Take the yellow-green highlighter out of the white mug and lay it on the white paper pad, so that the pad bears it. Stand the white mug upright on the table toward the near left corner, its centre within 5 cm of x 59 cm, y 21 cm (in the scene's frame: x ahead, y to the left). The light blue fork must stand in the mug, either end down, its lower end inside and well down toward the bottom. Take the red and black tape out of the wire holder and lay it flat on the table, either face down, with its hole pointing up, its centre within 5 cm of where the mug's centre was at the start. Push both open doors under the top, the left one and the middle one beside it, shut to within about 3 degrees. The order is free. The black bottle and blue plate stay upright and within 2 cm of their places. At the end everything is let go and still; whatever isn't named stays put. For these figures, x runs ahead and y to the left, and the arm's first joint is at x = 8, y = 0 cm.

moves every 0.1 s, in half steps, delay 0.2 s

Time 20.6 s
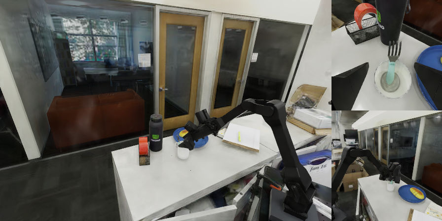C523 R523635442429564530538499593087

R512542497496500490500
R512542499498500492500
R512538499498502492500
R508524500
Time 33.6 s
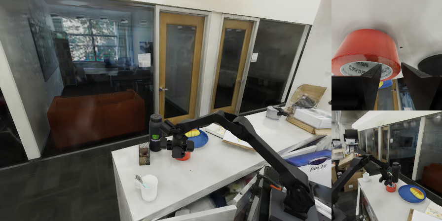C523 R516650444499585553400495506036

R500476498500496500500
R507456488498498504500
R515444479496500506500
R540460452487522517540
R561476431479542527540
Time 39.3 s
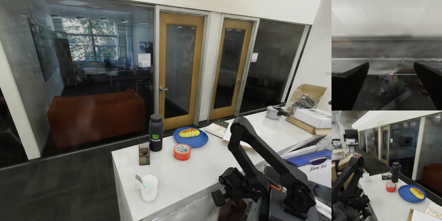C523 R571677393470576558589501546085

R511422483
R506406492
R502396500
R498392506
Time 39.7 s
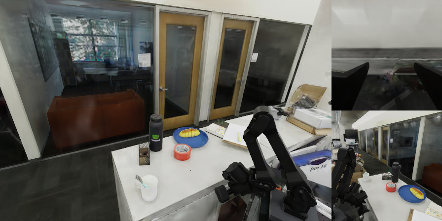C523 R572659390470576558589501545085

R495396514
R493400516
R493426514
R494452508
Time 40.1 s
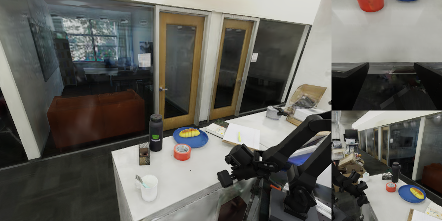C523 R571640393470576558589501545085

R498480504
R498492502
hold
hold
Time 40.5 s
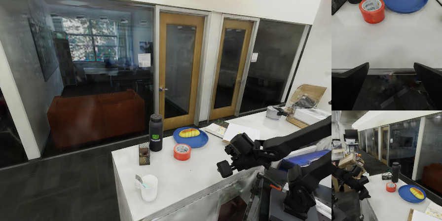C523 R571636394470576558589501545085

hold
hold
hold
hold
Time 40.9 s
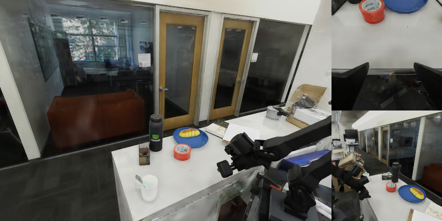C523 R571636394470576558589501545085

hold
hold
hold
hold
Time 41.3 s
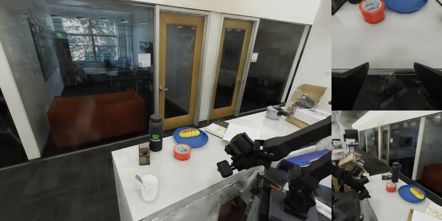C523 R571636394470576558589501545085

hold
hold
hold
hold
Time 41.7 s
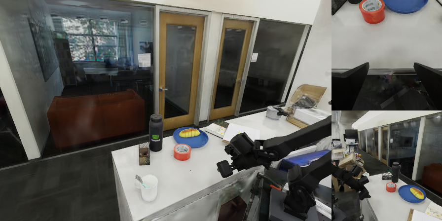C523 R571636394470576558589501545085

done
